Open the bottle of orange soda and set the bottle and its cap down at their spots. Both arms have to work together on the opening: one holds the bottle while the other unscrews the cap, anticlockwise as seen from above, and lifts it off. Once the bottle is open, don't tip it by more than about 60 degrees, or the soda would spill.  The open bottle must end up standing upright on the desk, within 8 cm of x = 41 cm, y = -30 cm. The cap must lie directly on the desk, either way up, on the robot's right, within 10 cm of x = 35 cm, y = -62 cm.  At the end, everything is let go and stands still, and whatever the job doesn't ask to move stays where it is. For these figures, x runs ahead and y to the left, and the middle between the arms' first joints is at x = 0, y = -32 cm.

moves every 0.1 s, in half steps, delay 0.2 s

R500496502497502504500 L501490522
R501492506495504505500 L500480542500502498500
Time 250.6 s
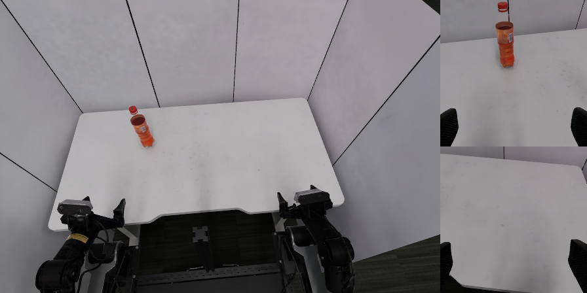C557 R558682324485549586598495520100 L415675317502542591600503496100

R501486510493506509500 L500474569
R502480514492508511500 L500466581
R502478514494508511500 L501466579
R502478516494508511500 L498468583507500497500
R503476519494510511500 L500470587507500497500
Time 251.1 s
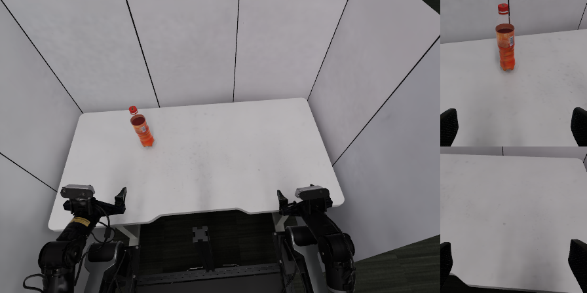C557 R558681325485552584599500517100 L415673327503545589600503496100

R505474521492510511500 L498472587507498497500
R505474523492512511500 L495478588507496497500
R504474525492512511500 L493482590506496499500
R504476525495512509500 L493486588506496499500
R504476527494512511491 L495492588508496499500
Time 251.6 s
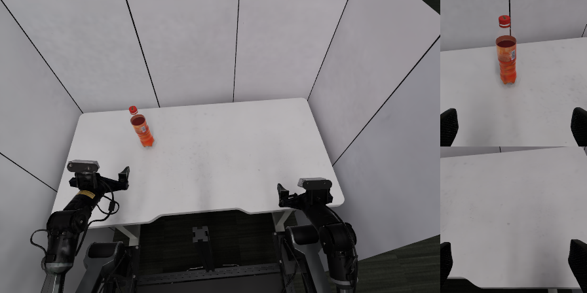C557 R558678328485557581599510511100 L414672344503545589600502496100

R504476529494512511491 L495498590508496499500
R502476529494512513495 L497500589508496499500
R504478529494512511492 L498506587508496499500
R504480531492512511492 L498510587508498499500
R504480531493512509500 L498512585508498499500
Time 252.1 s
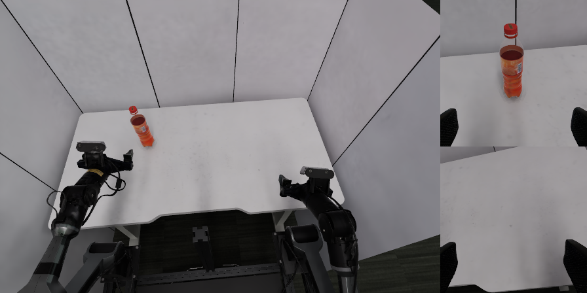C557 R558675333487561578598518502089 L412675361500546589600502499100

R503480533495512509491 L498518583506498499500
R503482533495512509491 L498526581507498497500
R503482533494512511500 L499526577508498499500
R499482534494512513490 L499530575508498499500
R497484538492512513490 L499534575508498499500
